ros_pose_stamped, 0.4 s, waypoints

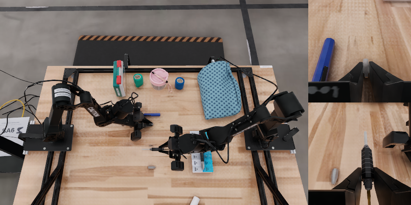R -78 -15 108, 5 82 -56, 100 0 8, 13. L 66 38 12, 0 -85 -52, -100 -1 1, 5. Camera -305 5 1044, 43 1 -90, 0 -100 -1
right_pose: {position: {x: -0.0779, y: -0.0151, z: 0.1079}, orientation: {x: -0.614, y: -0.637, z: -0.354, w: 0.304}}
right_gripper: {position: 0.0131}
left_pose: {position: {x: 0.0665, y: 0.0380, z: 0.0117}, orientation: {x: 0.622, y: -0.610, z: 0.345, w: 0.349}}
left_gripper: {position: 0.0054}

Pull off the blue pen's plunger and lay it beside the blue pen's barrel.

right_pose: {position: {x: -0.0776, y: -0.0148, z: 0.1072}, orientation: {x: -0.616, y: -0.635, z: -0.352, w: 0.306}}
right_gripper: {position: 0.0000}
left_pose: {position: {x: 0.0665, y: 0.0380, z: 0.0097}, orientation: {x: 0.622, y: -0.612, z: 0.347, w: 0.344}}
left_gripper: {position: 0.0182}
